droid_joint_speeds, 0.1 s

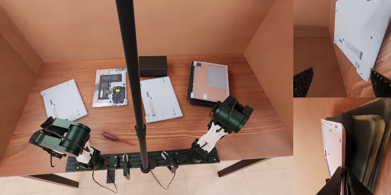R joints -47 97 12 62 -28 78, 285 -441 73, 89 -28 -36, -34 9 -93, 8. L joints 71 79 11 38 44 108, 200 481 97, 85 37 -37, -31 -22 -93, 84. Camera -194 -4 906, 55 -2 -84, -5 -100 -2

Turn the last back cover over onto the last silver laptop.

[-0.02, -0.01, 0.01, -0.03, -0.02, 0.00, 0.75, 0.00, 0.00, 0.00, 0.00, 0.00, 0.00, 0.08]
